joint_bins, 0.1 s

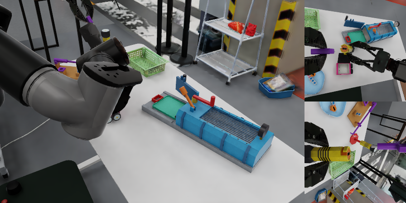R joints -64 -58 86 -132 -37 24 -5, 419 37 226, 47 77 -43, 85 -27 45, 33. L joints -89 76 -61 -147 48 63 -49, 367 148 356, 27 -46 -85, -95 -1 -30, 13. Camera 63 -853 722, 40 70 -59, 87 -50 0

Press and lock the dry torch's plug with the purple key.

128 128 128 128 128 128 128 0 131 135 127 125 133 139 134 0
